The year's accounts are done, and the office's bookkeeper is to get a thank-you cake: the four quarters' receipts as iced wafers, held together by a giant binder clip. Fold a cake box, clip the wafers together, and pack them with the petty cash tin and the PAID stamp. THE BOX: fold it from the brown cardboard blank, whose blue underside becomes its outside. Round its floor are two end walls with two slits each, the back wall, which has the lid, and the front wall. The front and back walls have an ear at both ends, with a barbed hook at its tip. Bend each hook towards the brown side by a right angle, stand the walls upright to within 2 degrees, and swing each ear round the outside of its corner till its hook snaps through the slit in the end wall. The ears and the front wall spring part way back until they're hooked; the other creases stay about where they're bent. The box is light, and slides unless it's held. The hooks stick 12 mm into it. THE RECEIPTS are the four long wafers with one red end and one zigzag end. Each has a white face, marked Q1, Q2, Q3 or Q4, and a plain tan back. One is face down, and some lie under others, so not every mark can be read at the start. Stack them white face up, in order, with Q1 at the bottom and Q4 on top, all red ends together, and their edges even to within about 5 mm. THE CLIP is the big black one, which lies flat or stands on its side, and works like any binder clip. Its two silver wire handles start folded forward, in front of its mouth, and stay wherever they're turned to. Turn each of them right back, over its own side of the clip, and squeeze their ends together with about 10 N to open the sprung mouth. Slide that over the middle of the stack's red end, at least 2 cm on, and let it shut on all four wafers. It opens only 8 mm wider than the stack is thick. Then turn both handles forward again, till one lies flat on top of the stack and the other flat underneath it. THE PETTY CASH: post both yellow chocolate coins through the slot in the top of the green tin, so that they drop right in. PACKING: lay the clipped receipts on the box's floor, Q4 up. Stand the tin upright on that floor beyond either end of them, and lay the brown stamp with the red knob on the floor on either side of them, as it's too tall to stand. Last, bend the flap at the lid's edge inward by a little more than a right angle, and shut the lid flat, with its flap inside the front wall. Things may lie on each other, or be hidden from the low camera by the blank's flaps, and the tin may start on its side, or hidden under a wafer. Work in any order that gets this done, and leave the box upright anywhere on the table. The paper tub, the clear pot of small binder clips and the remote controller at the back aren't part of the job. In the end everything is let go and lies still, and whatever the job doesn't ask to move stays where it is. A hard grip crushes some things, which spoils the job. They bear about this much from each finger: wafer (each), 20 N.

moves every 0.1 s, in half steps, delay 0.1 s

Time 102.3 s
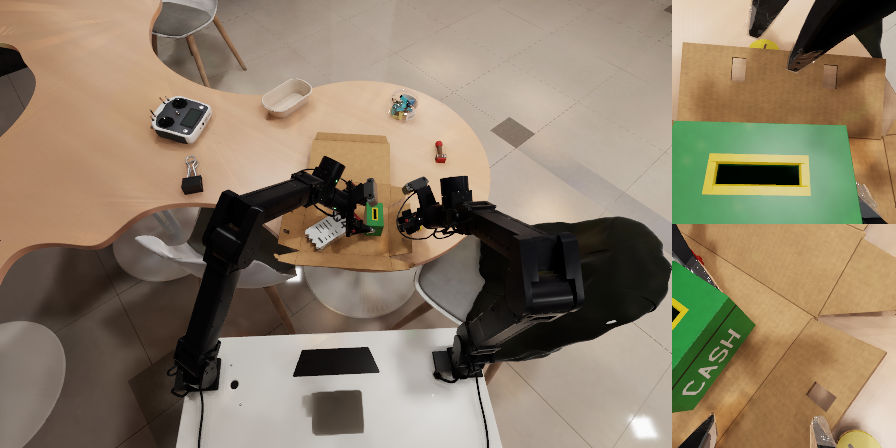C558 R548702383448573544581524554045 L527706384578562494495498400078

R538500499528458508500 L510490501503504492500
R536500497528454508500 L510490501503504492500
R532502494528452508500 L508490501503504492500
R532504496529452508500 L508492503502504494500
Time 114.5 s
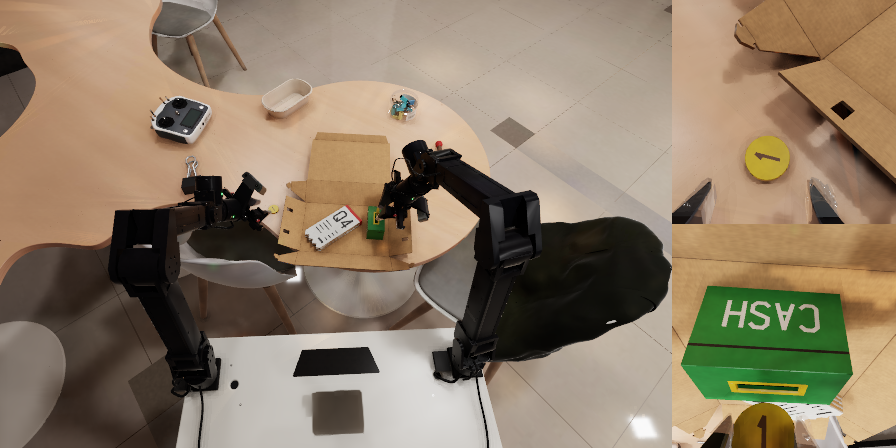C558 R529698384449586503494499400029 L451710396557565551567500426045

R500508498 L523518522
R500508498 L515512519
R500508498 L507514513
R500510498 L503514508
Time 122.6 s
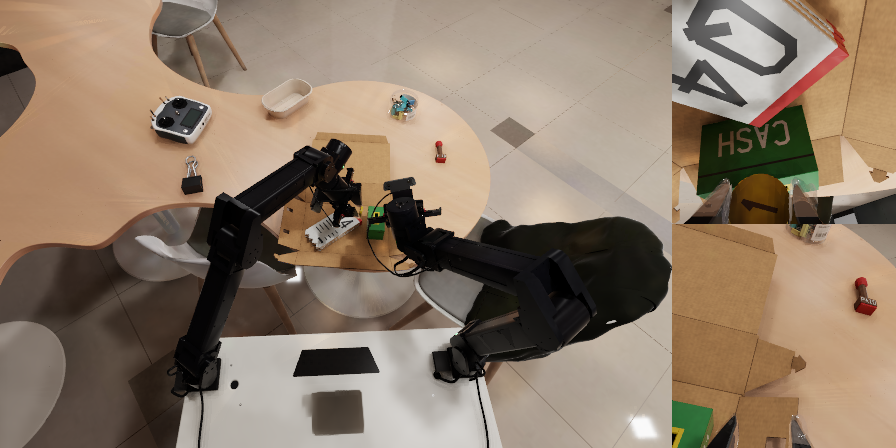C558 R544685386506542590597477505024 L520701386554584500520487597029

R501476508528472474495 L565478487470472474500
R499476508521482483500 L551472490480484476500
R500476506521482483500 L535470492489496479500
R504478504524478480500 L525470494495502484500
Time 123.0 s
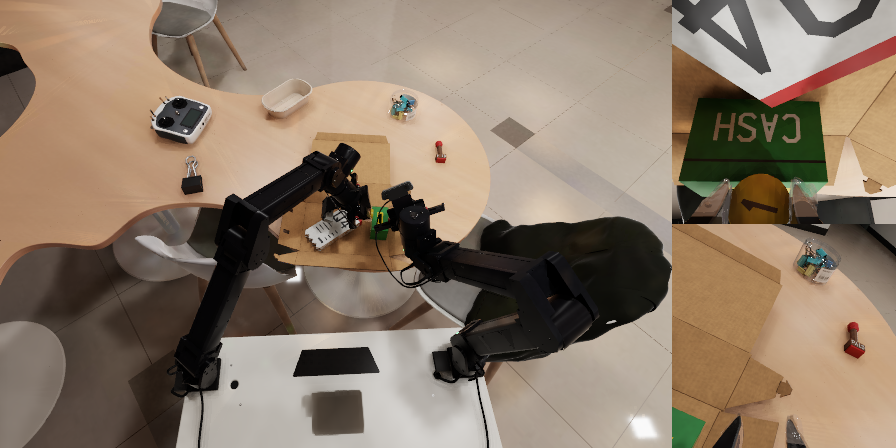C558 R545683387498531595592463514020 L526702385558582499505498600029

R506480504526474474494 L523470494497504484500
R502476504528472474494 L521470493497504484500
R500476504528470472494 L521470493497506484500
R500476502530470472500 L516474495499504486500
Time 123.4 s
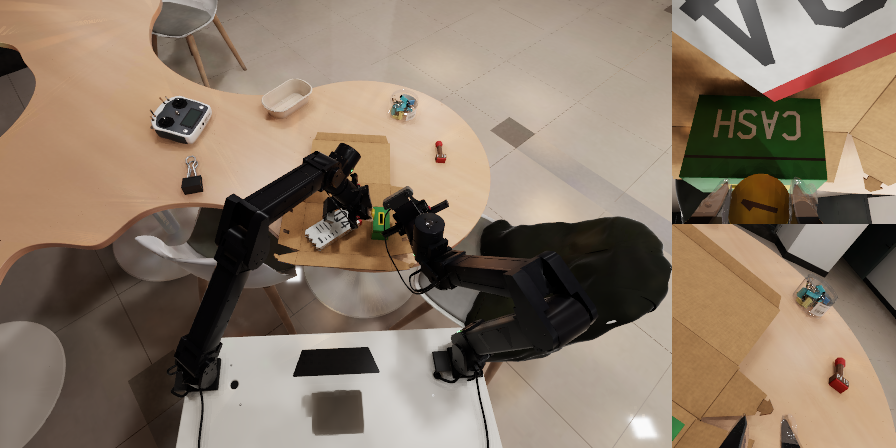C558 R547682388487520597581446522014 L527701385561580497505499600029

R500476502530470472500 L510480497501502492500
R500476500530470472500 L504488498
R500476500530472472500 L502492498
R500478498528472472500 L502494498
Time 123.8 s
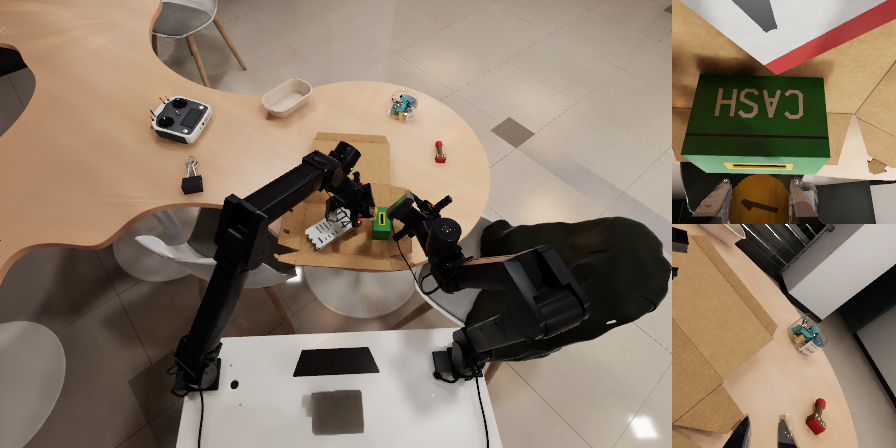C558 R548680388472510596566429526013 L528699385563578497506499600029

R500480498528470472495
R500480498528470470495
R500482496530470470500
R500482496530470470500
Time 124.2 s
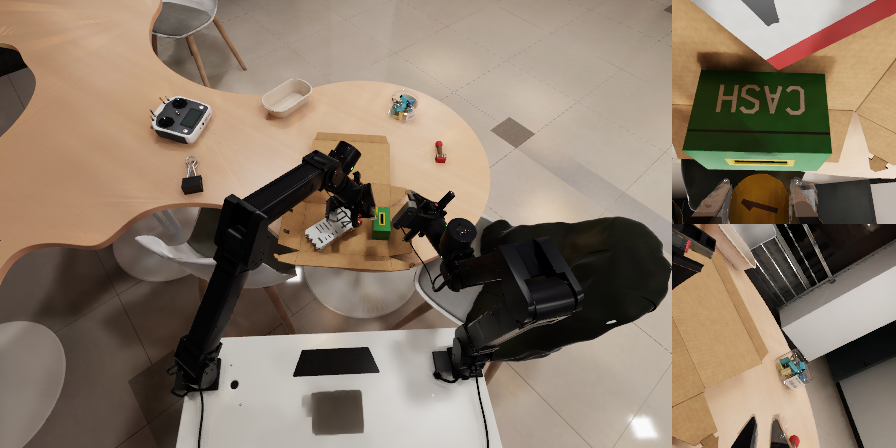C558 R549679388457503590548416525006 L528698384563577497506499600029

R500480496530470470495
R500478496530472470495
R498484496519482481500
R496490496511490491500
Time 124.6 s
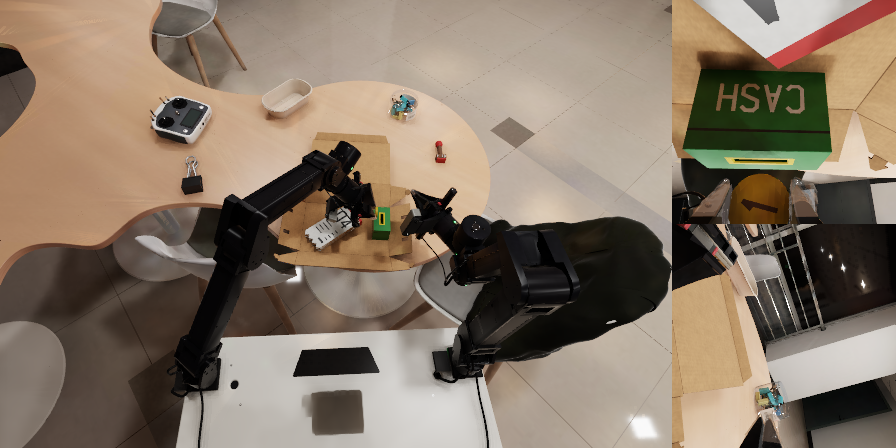C558 R550677388444499583531407519000 L528698384563577497506499600029

R496492498506496498500
R498492498
R500492500
R500492500
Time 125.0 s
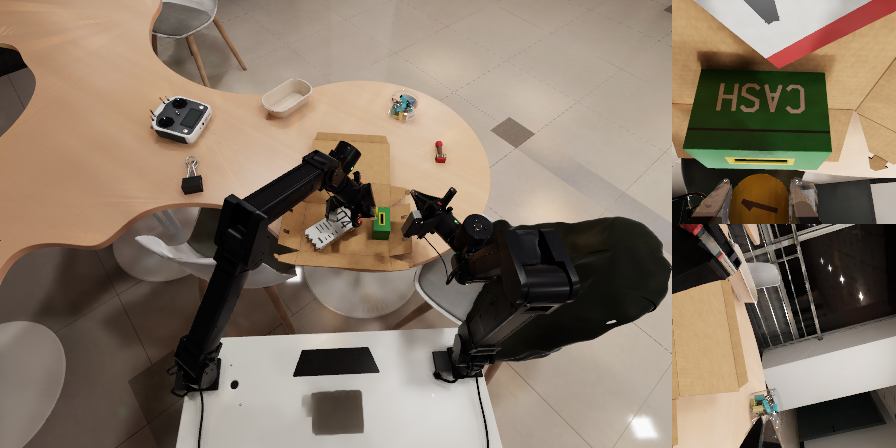C558 R550676388443498582530406518000 L528698384563577497506499600029

R500494500
hold
hold
hold
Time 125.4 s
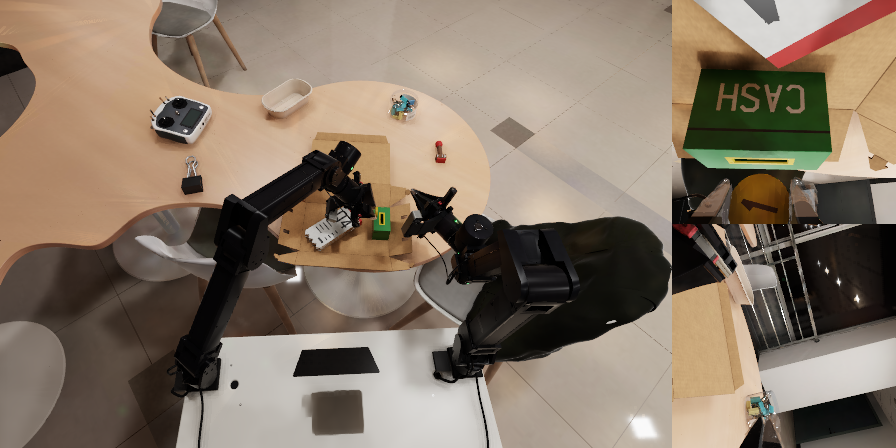C558 R550676388442497582529406517000 L528698384563577497506499600029

hold
R502498500509490489500
R504496498516480479500
R504494496522476472500
R502498494522474470500
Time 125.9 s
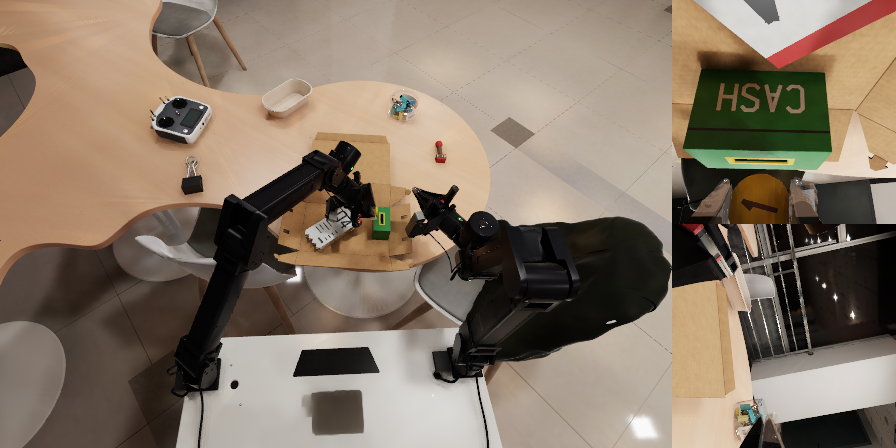C558 R551674388435496576519402511000 L528698384563577497506499600029

R502500496520474469500
R504502496520472469500
R500504496511482481500
R498508496505492492500
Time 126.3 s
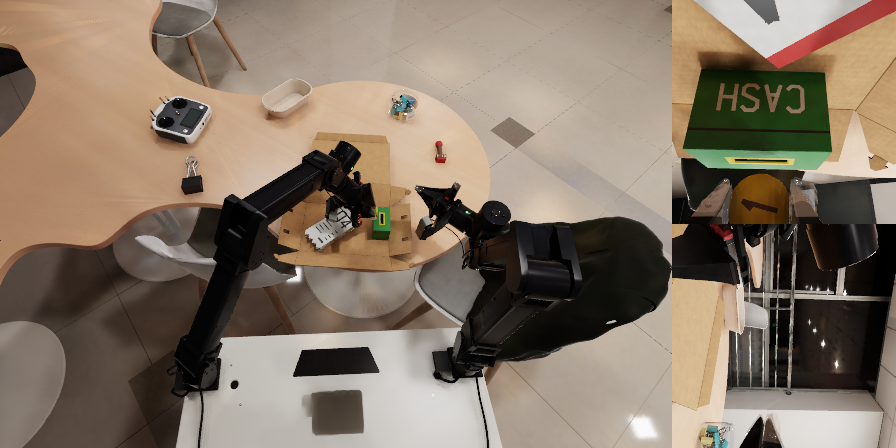C558 R552673388424498565502400500000 L528698384563577497506499600029

R496506496
hold
hold
hold
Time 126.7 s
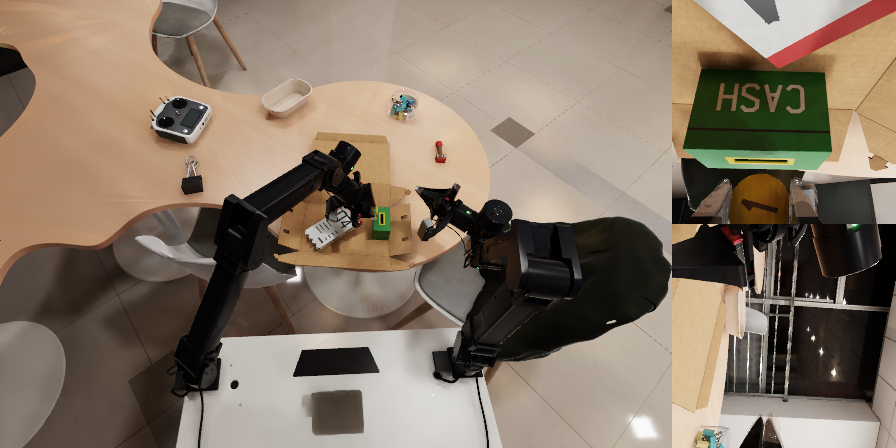C558 R551674388423499564501400499000 L528698384563577497506499600029

L506504498
L512506497
L516506497
L516510501
L514516503500498500500
L514520501
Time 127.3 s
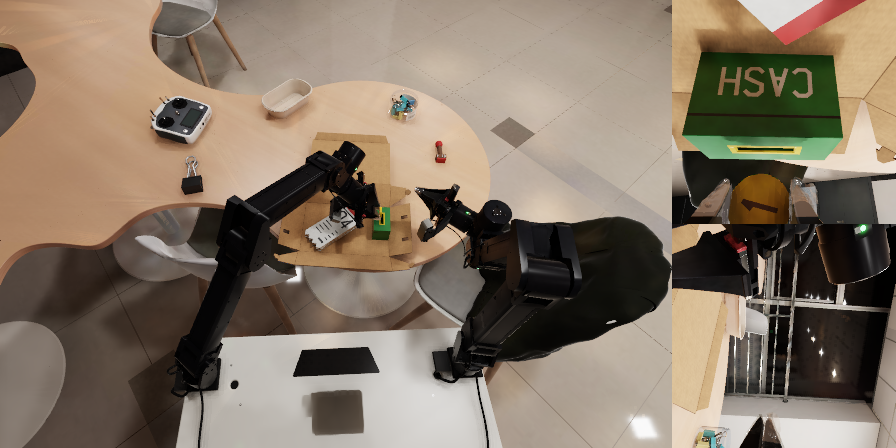C558 R551674388423499564501400499000 L532698383564577497506499600029

L510516503
L506516502
L500514504
L498512504
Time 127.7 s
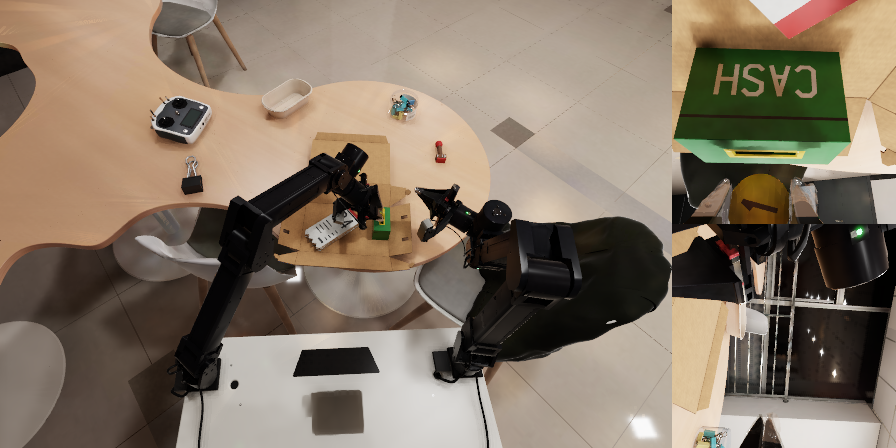C558 R551674388423499564501400499000 L533699383564576497506499600029

L498512504
L498510504
L498510502
L498508500
L500504500
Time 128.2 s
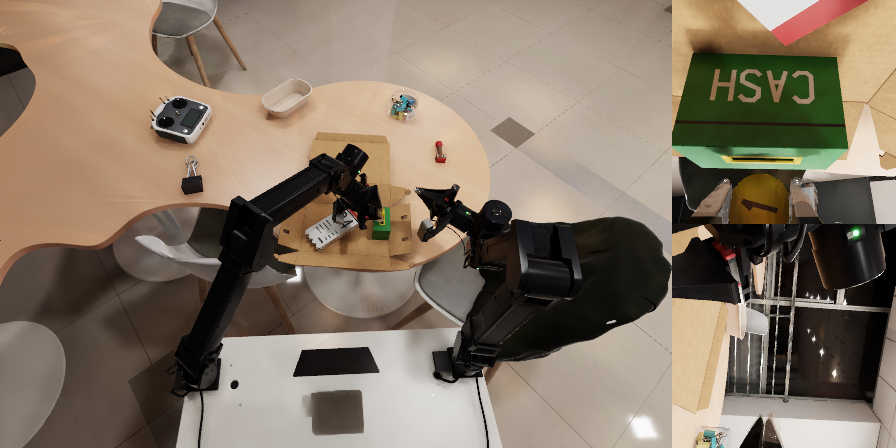C558 R551674388423499564501400499000 L533700384564577497506499600029

hold
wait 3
L500502502
L500504502
L502506502
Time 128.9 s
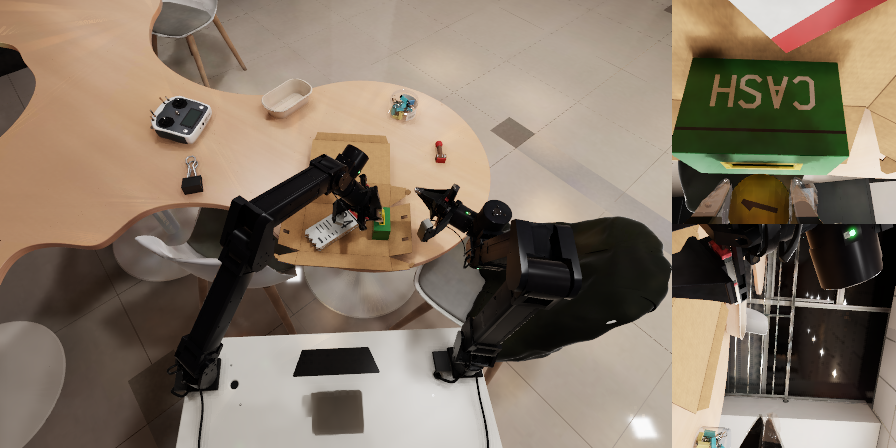C558 R551674388423499564501400499000 L533700384564577497505499600029

L500508502
L500510500
L500510500
L500506500
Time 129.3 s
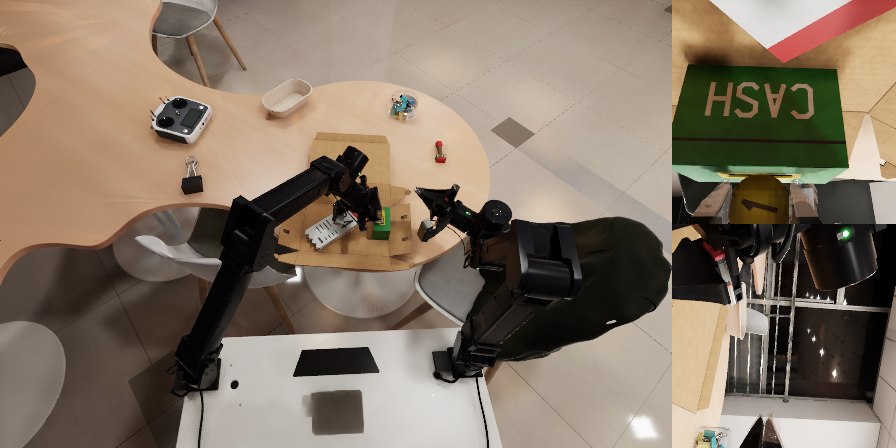C558 R551674388423499564501400499000 L533702384564577498505499600029

hold
hold
hold
L500502500498498500514
L500500500498498500514
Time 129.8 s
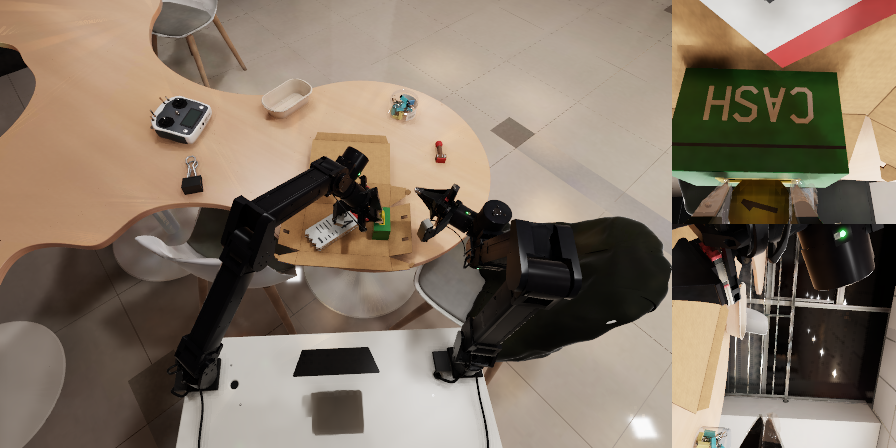C558 R551674388423499564501400499000 L533702384564577498505499600032

L498500500500500500510
L498502498
hold
hold
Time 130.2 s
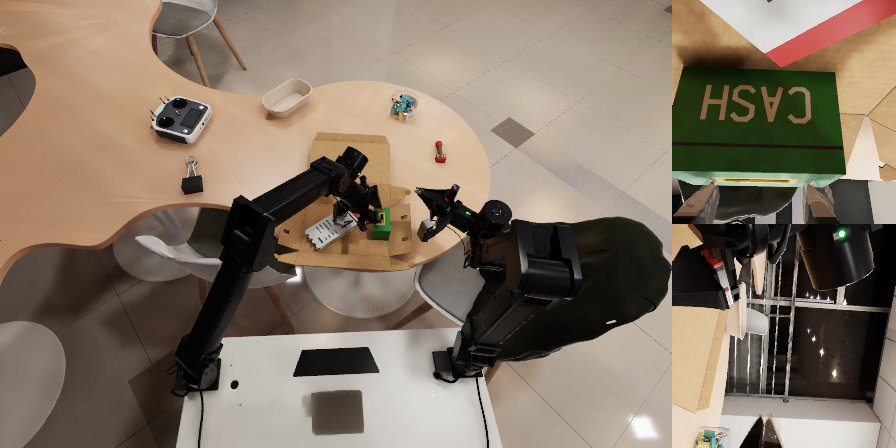C558 R551674388423499564501400499000 L533702384564576498505499600042

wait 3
L498460498
L498420496
L472432502508506507500
L443472508515510515500
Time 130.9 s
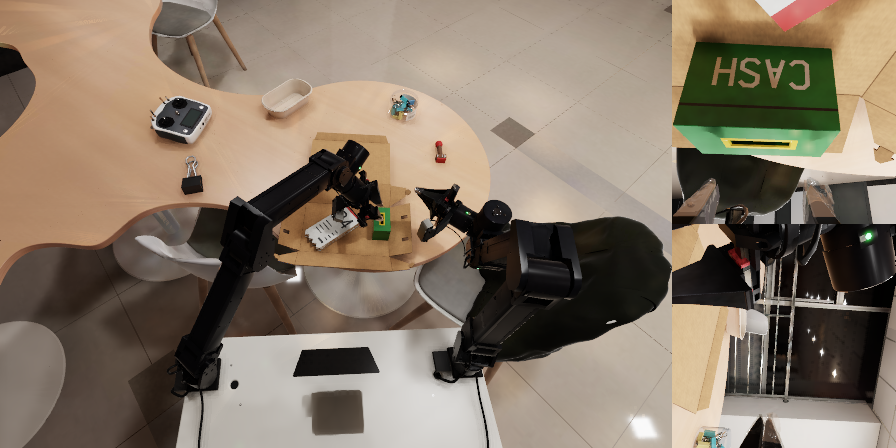C558 R551674388423499564501400499000 L532693384562578498505498600042

L439500510517510519500
L433502515519512519506
L429496517523514520506
L439494514521514518500
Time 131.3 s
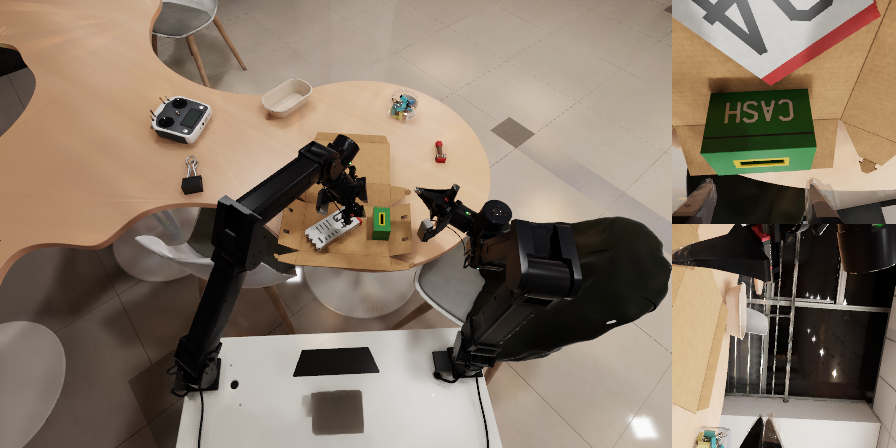C558 R551674388423499564501400499000 L518695385550587502513490599047

L439496516521514518500
L435498515523514520500
L441496514521512518500
L436494520521512518507
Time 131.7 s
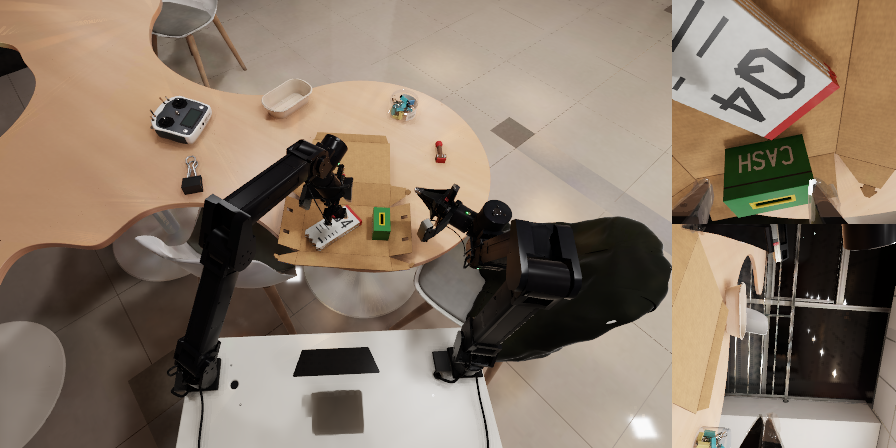C558 R551674388423499564501400499000 L507696386538592508523482596047

L430498521523514520507
L438498520521514518500
L438496522523514520500
L434496521525514522500
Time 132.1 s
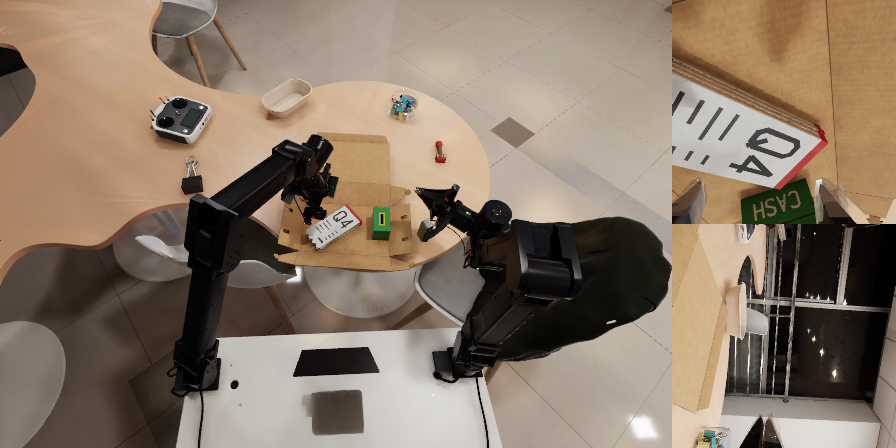C558 R551674388423499564501400499000 L494698389527595515533476591054

L440494520523512518500
L440494522523514518506
L434496525525516520507
L438496526523512520500
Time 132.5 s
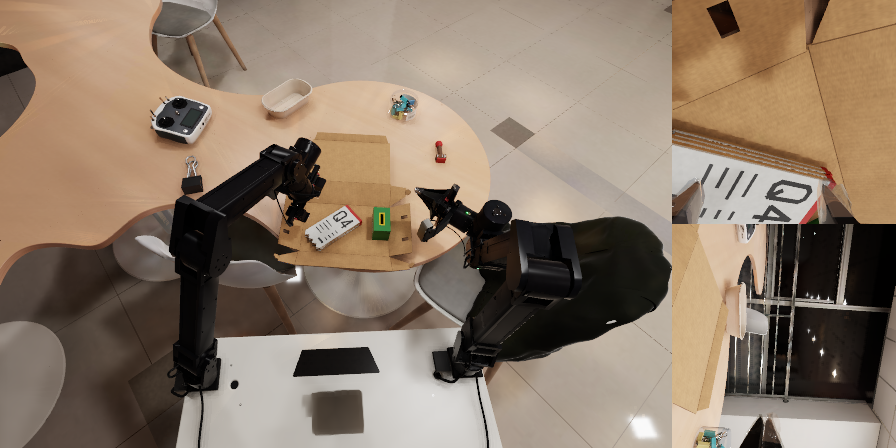C558 R551674388423499564501400499000 L481699390516596524544471585060

L436496526525512520500
L432496525527514522500
L440494524523514520500
L438492528525514522506
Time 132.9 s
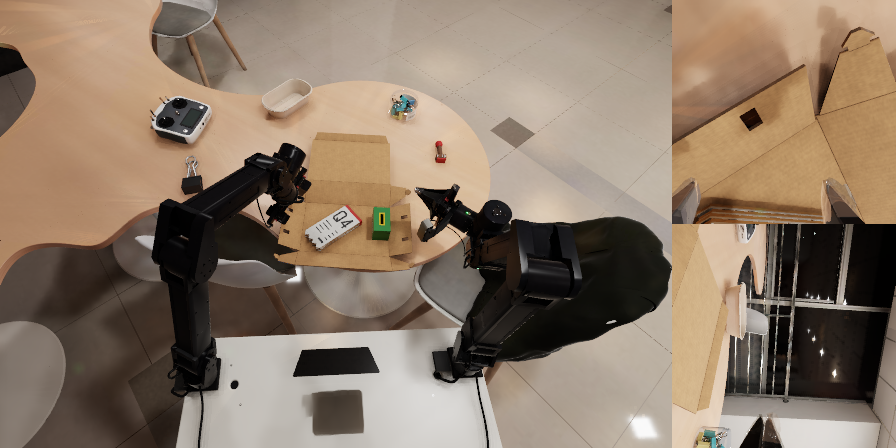C558 R551674388423499564501400499000 L469700392505594534555469578060

L430494527524514524506
L438494526523512520500
L438492528525512520500
L432492527527514522500
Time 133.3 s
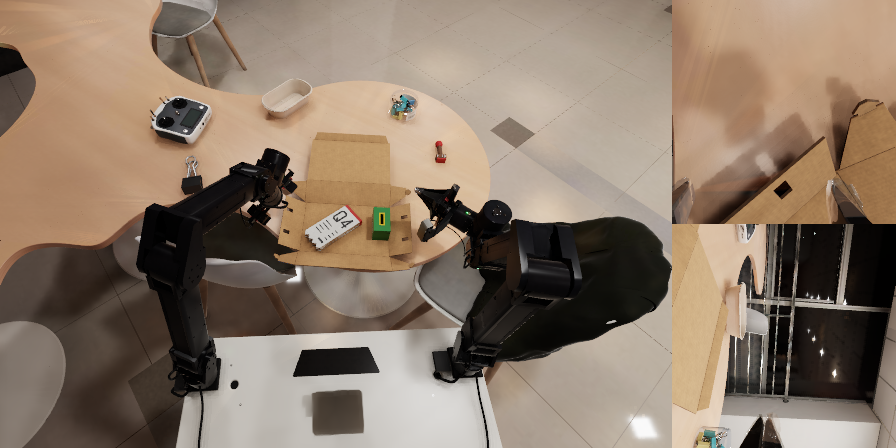C558 R551674388423499564501400499000 L457701394496590544564469570066

L438490528525514522500
L436488529525514522507
L432490529526514524507
L438490528525512522500
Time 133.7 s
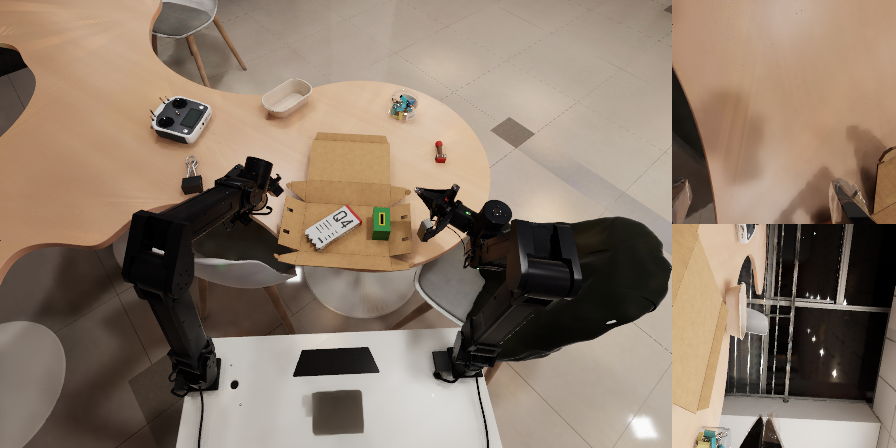C558 R551674388423499564501400499000 L444703396488583555574471560072

L436488529527512522500
L432486529528514524500
L438486528525512522500
L438484530524514524500
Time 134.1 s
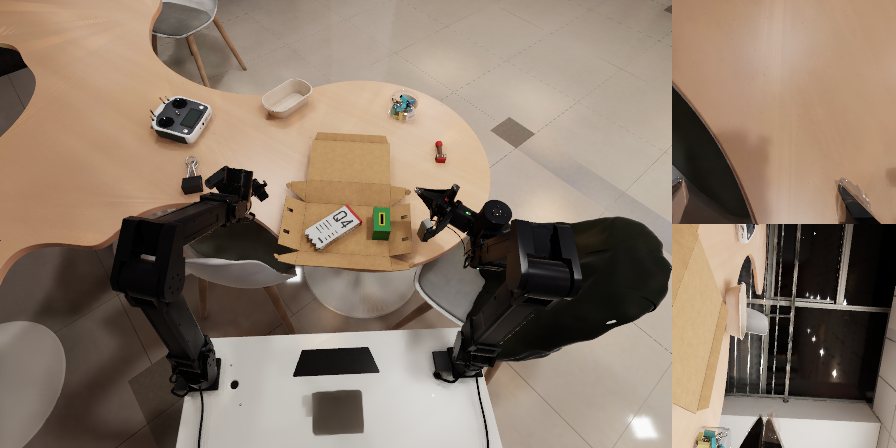C558 R551674388423499564501400499000 L431704398482574565582475552072

L432484531526516524500
L438486528525514522500
L440484530527514522500
L436486529528516524500
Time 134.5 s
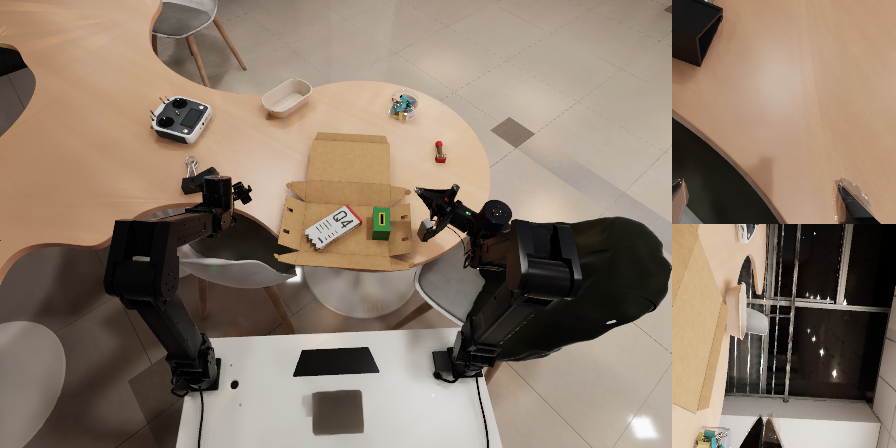C558 R551674388423499564501400499000 L419704401477563574588481543072

L444488526525516522500
L440484528526516524500
L442484528527518522500
L442486524525516522500
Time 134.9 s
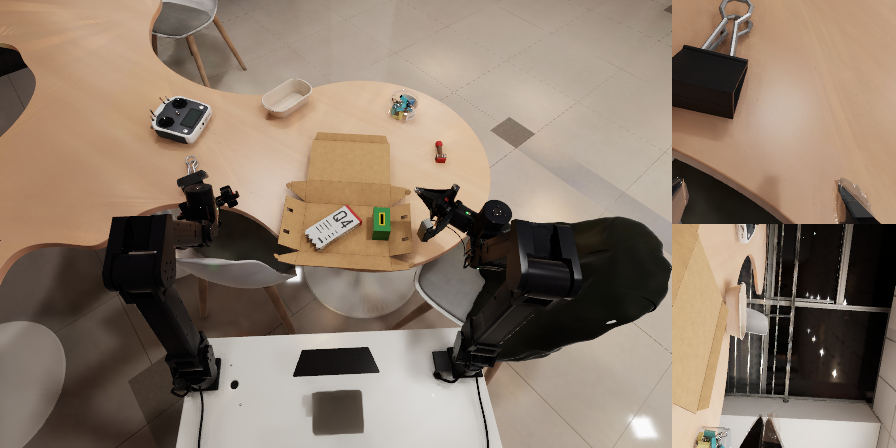C558 R551674388423499564501400499000 L407706403476551583593489534072

L469482520519510515500
L477482518515510513500
L475484518515510511500
L471486516515508511500
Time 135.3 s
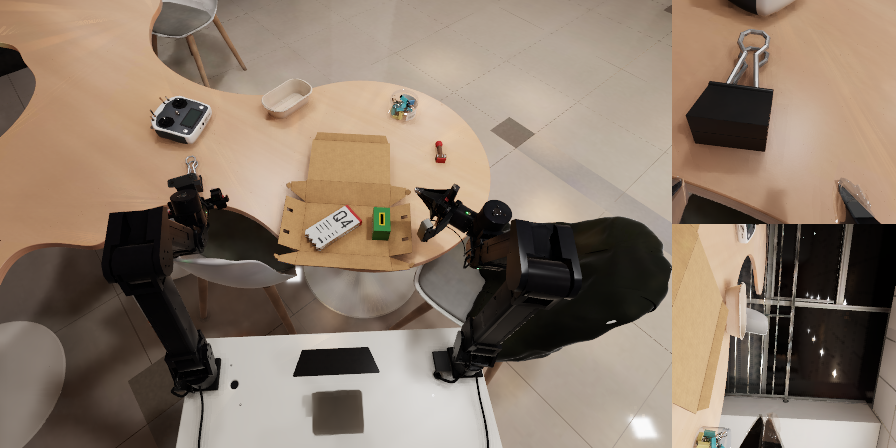C558 R551674388423499564501400499000 L400706405477544587596494528072

L477484514513508511500
L483484513513508509500
L485486513512506507500
L485486511512506507500
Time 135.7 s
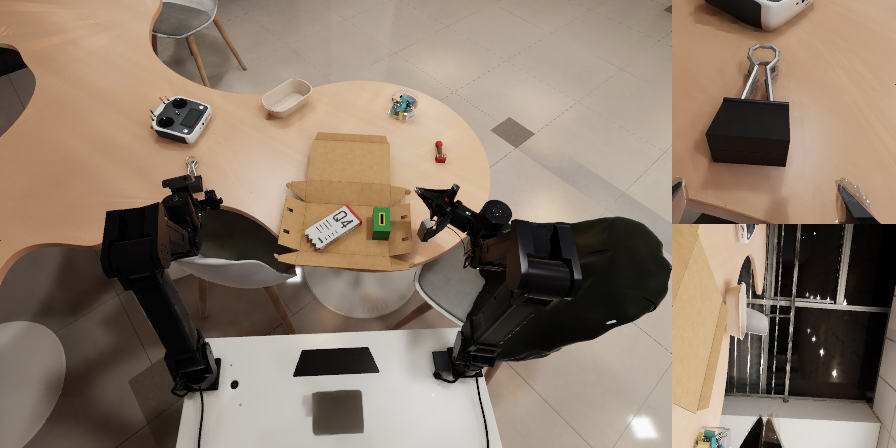C558 R551674388423499564501400499000 L396706405477539589597497526072

L485486511511506509500
L483484513511506509500
L491486511510506505500
L495484510508504503500
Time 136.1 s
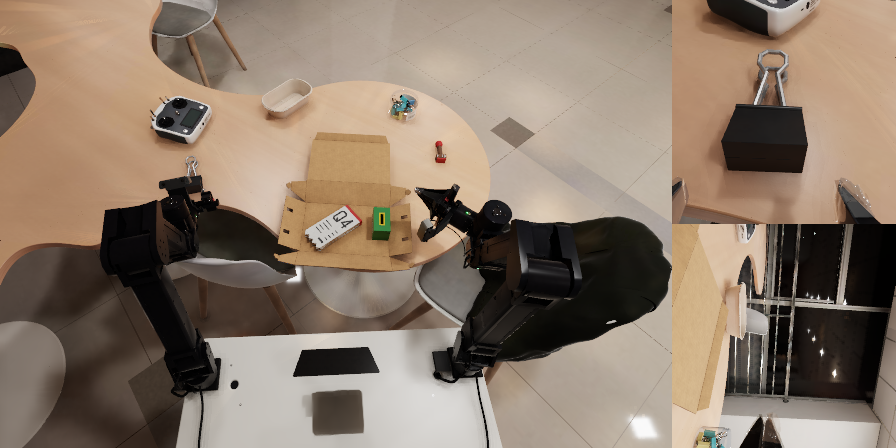C558 R551674388423499564501400499000 L393706406477537590597500525072

L499482510508504503500
L499484510508502503500
L499484510508502503500
L499484510508502503500
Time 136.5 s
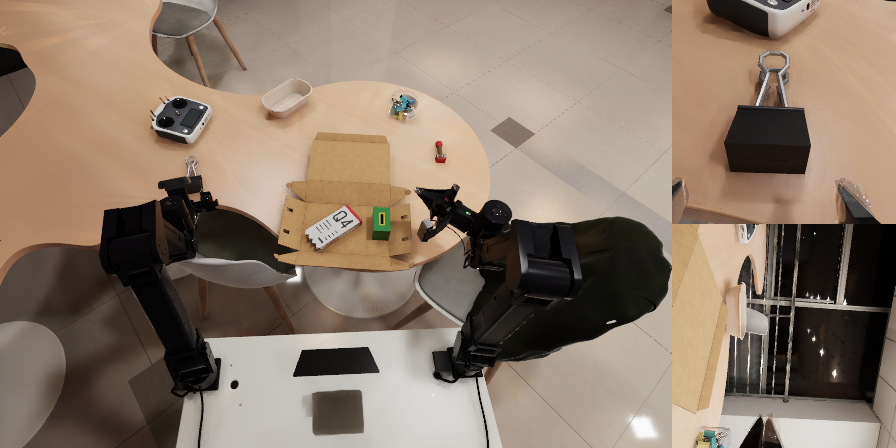C558 R551674388423499564501400499000 L393706406477535591597500524072

L499488508506502502500
L500492504
hold
hold
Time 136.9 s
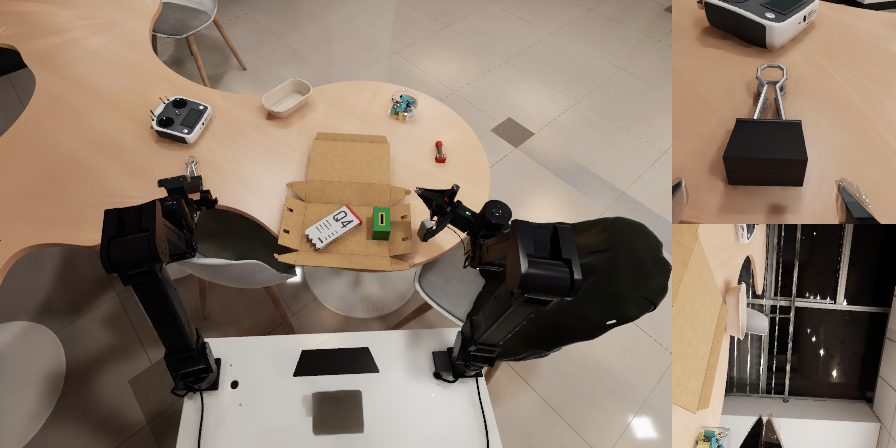C558 R551674388423499564501400499000 L393704407478533592597500523072

hold
R472500496 L497508514
R442500494 L494516528
R438500494 L494520528
R440502496 L496520528
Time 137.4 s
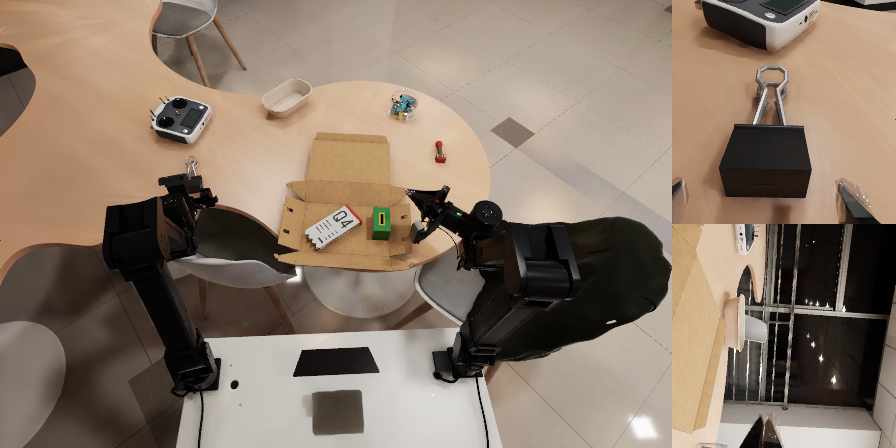C558 R542674386421499562501400499000 L392707411478533592597500523072

R436502495 L496522532
R440500496 L496520528
R442500496 L499526518
R436500495 L501532514
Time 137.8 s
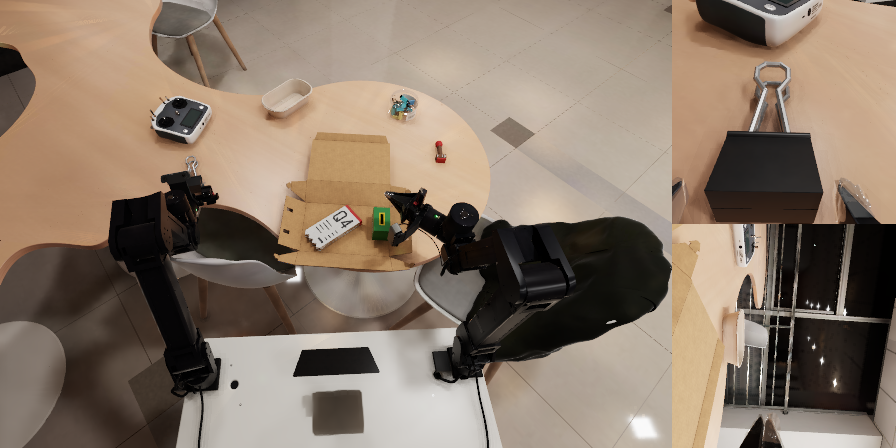C558 R530674384422499562501400499000 L391711416478533592597501523072

R440500496 L501534510
R472502502 L502518506
R496502506 L504502504
R504500506 L504496502
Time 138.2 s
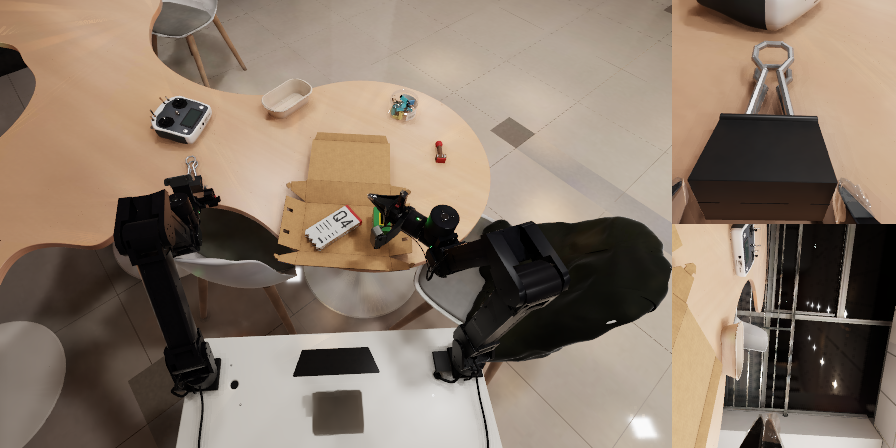C558 R522674383422499562500400500000 L390715417478533592597501523072

R502500504
R502500504 L504500500500500498494
R502500504 L504500500500500498494
L502500500500500500488
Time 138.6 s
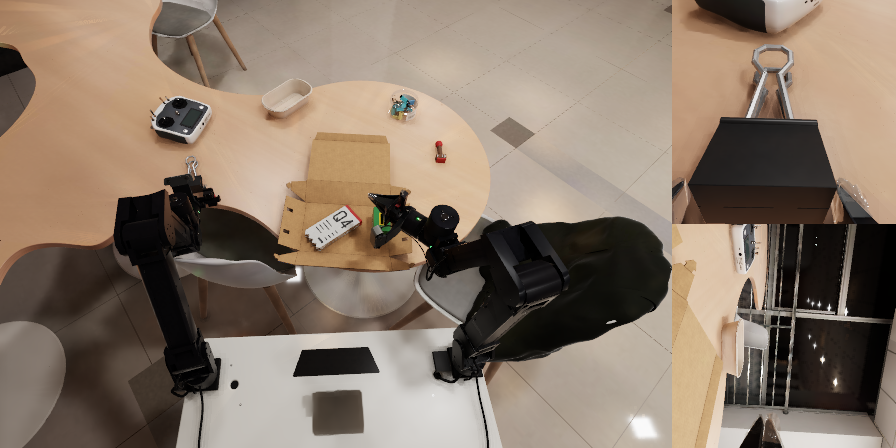C558 R522674383422500563500400500000 L390715417478533592597501523068

L502500500500500500488
L500500500500500500488
L500500500500500500488
L500500500500500500488
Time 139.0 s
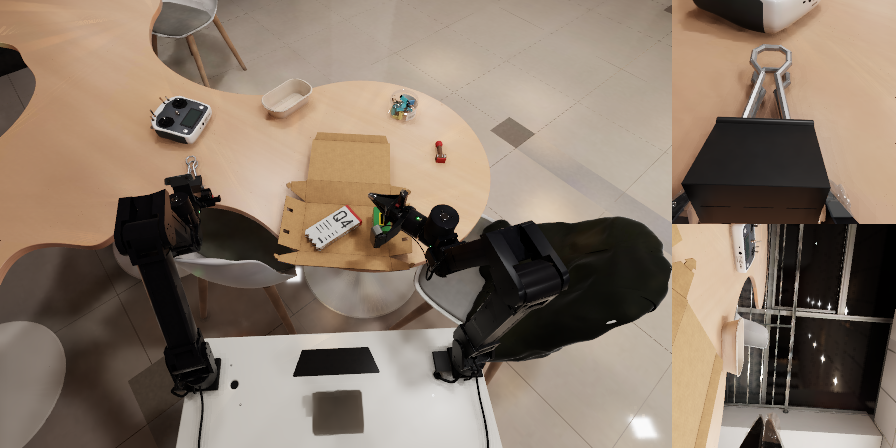C558 R522674383422500563500400499000 L391715417478533592597501523056

L500500500500500500494
L500500500500500500494
L508472497500502500494
L517444491500502500504
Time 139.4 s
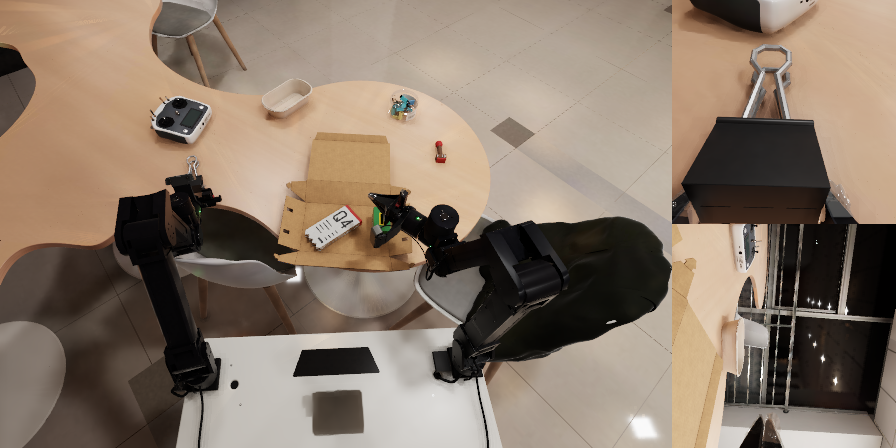C558 R522674383422500563500400500000 L392714416479534592597500523056

L521428493
L539444487502512500500
L558470476498520500500
L568478473498526500500
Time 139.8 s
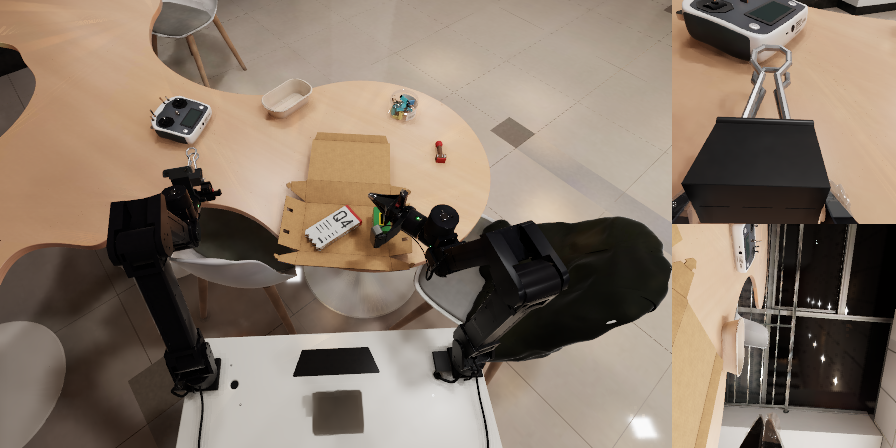C558 R522674383422500563500400500000 L398704414483533593598500518056

L570474475500528500500
L574474475500528502500
L572478475500528502500
L574478475500528500500
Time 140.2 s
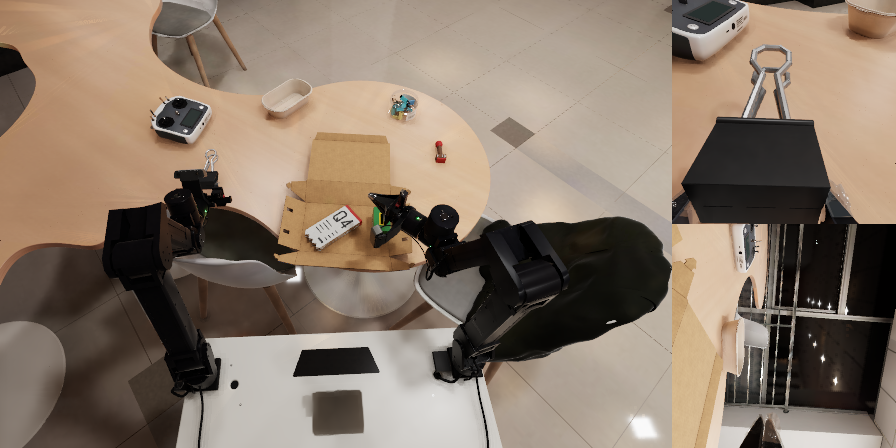C558 R522674383422500563500400500000 L411699409500533594600500500056

L574478473500528500500
L572478473500526502500
L570480473500526502500
L574480473500528500500
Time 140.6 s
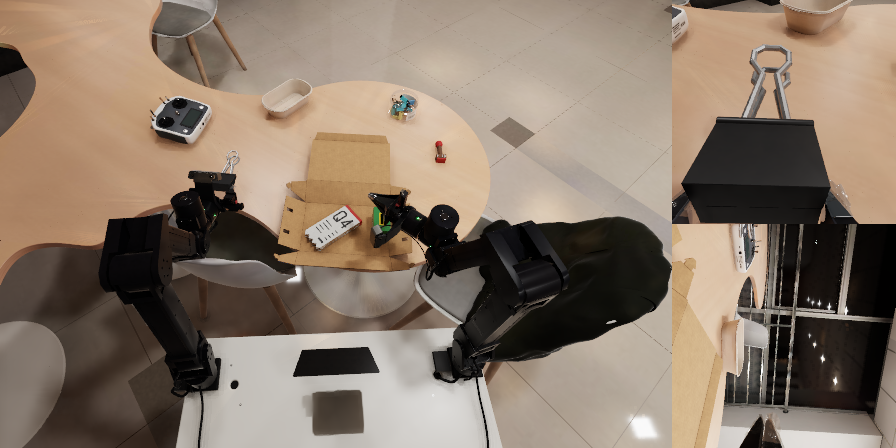C558 R522674383422500563500400499000 L425695404515533593599500484056

L572480473500526500500
L572480471500526500500
L572480471500528502500
L572482471500528500500
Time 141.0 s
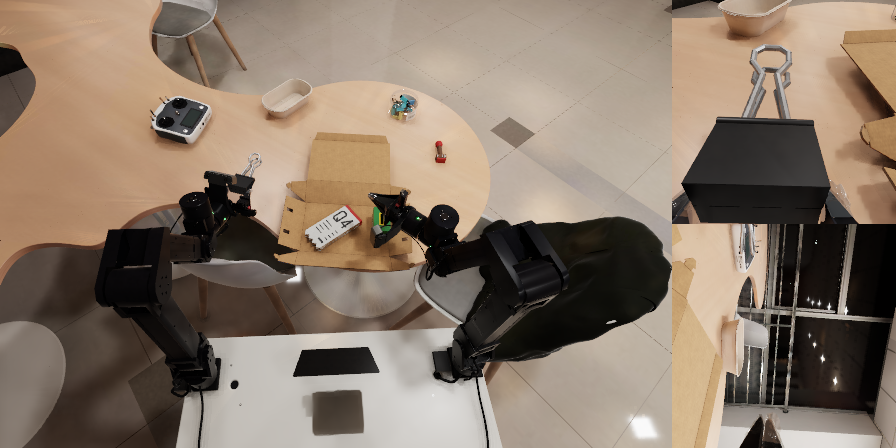C558 R522674383422500563500400499000 L438691399531533589595500467056

L572482471500528500500
L572482471500528500500
L572480471500526502500
L572480469500526502500
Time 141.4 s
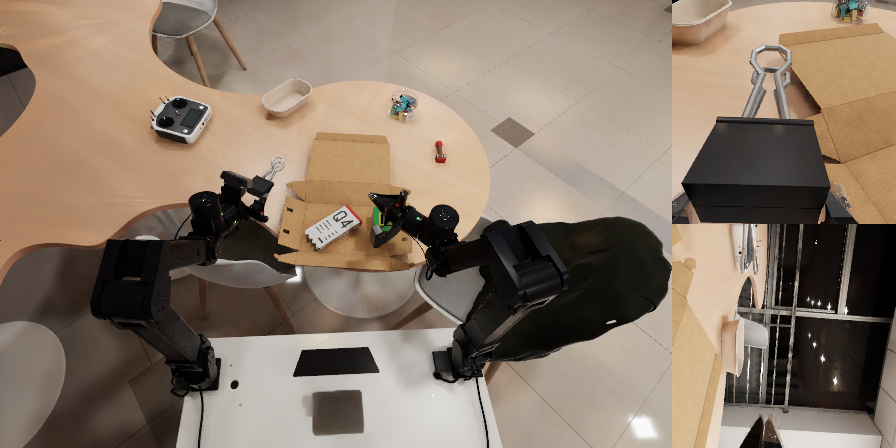C558 R522674383422500563500400499000 L452688394546533583588500452056

L572480469500528500500
L570480471500528500500
L572476473502528500500
L574474473502528500500
